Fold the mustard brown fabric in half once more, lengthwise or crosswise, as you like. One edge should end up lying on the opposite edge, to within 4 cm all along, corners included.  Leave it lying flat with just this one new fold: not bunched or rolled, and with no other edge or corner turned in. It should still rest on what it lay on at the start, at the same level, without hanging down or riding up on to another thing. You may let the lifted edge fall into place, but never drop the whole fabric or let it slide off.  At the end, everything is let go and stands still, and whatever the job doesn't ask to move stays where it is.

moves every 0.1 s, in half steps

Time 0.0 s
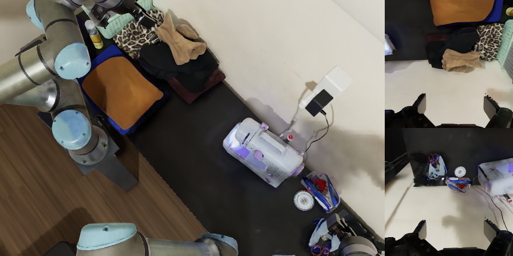C572 R595721253538587532434501575088 L465721409535588531437497578087

L500518487502498506500
L499534477505496512500
L497572450510492523494
L495596436513488531494
L496620419517486538489
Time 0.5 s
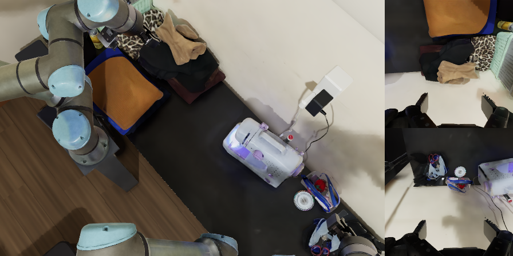C572 R595721253538587532434501575088 L465735400519590538435483574081

L496624419518486540495
L495628417518486540491
L496630419517484541495
L495632420518484543491
L493632421518484543495
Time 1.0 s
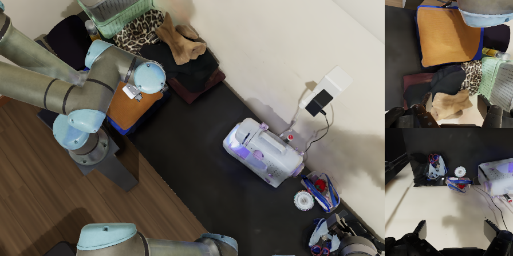C572 R595721253538587532434501575088 L464765381485585551437452561070

L492634426520486541491
L493634427517486541495
L492638433517486541490
L492638438517484541494
L489632454517486538491
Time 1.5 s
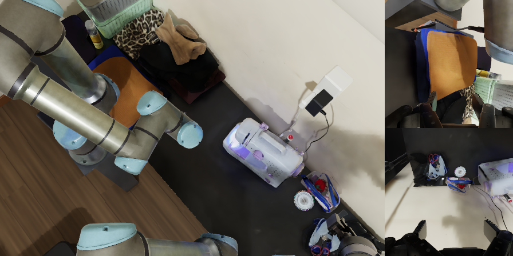C572 R595721253538587532434501575088 L462796366454567558451426546058

L490622464516488537500
L492590481512492526495
L495564491508492519500
L499530498504496507500
L500514500
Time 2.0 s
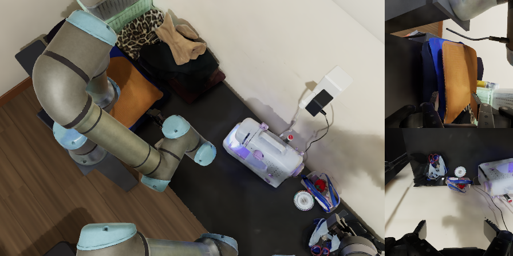C572 R595721253538587532434501575088 L460812362440554559462416538052

hold
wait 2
L498512501504500505500
L498524501509500508500
L496546501517500517500
L494560502521502521500
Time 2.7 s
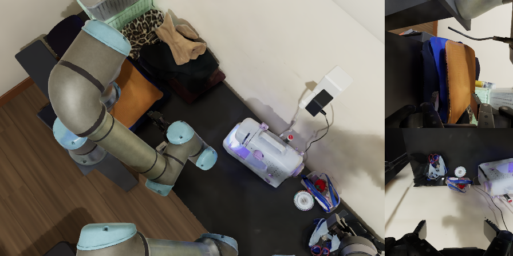C572 R595721253538587532434501575088 L460818363437545563468411532052

L485566513525502526500
L479562521524502525500
L466544531521500521500
L460530539517500517500
L459514541509500508500
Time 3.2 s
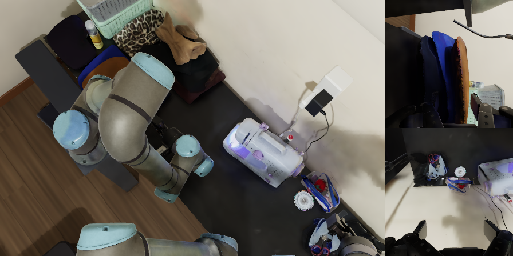C572 R595721253538587532434501575088 L453828369431523569484403517052

L463508537
L475502524
L483500517
L494498508500500500491
L497496503500500500491
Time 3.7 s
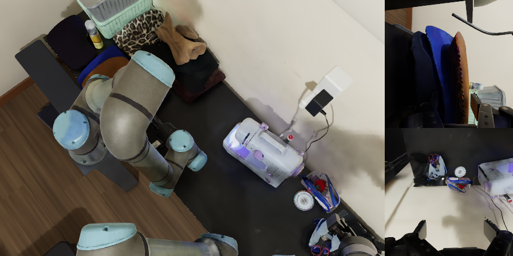C572 R595721253538587532434501575088 L449829373431522569484403516048

L502490499500500500460
L502486499500500500460
L500484500500500500460
L500486500500500500470
L500490500500500500485
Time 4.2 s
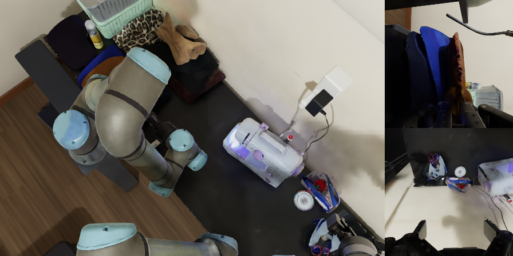C572 R595721253538587532434501575088 L449826373431522569484403516010

L500496500500500500489
L500500500500500500490
L500500500500500500490
hold
L498488501491500492490
L498478501483500483490
L495458507466500466490
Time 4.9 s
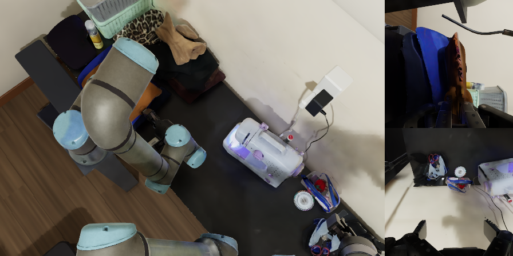C572 R595721253538587532434501575088 L448823374433532567478405523010

L491448511455500457490
L483440517447500448490
L480440517447500448490
L475442524446498446490
L471444528446500446490
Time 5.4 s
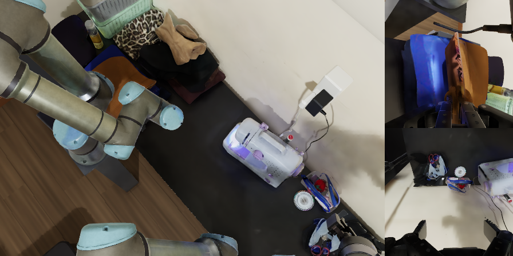C572 R595721253538587532434501575088 L444810378456578544445438555010

L466448534447500448490
L463450537449500449490
L459454541450500451490
L454456545450500451490
L451462547454500452490
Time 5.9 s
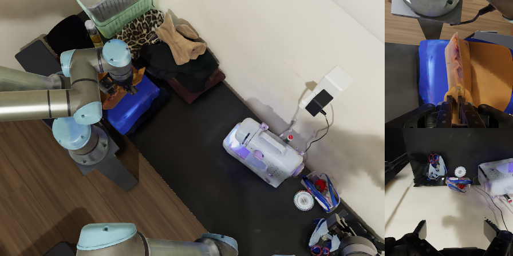C572 R595721253538587532434501575088 L435799387493599507430490571010

L451466553455500454490
L447476556458500457490
L444482558459500459490
L443498559462500462490
L441508561464500465490
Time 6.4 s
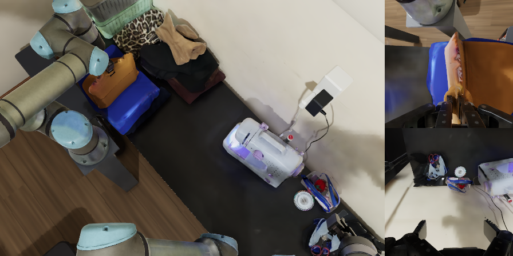C572 R595721253538587532434501575088 L422795400525593475434536566010

L443526559466500466490
L443536557467500468490
L449550551471500469490
L452556549474500472490
L464556538479500479490
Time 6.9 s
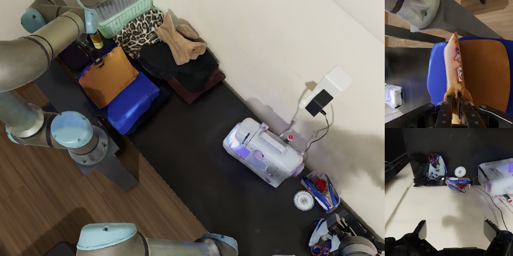C572 R595721253538587532434501575088 L411805412545576454446565554010

L471554530483500483490
L483538517491500489490
L489528512493500492490
L497510505
L500506503
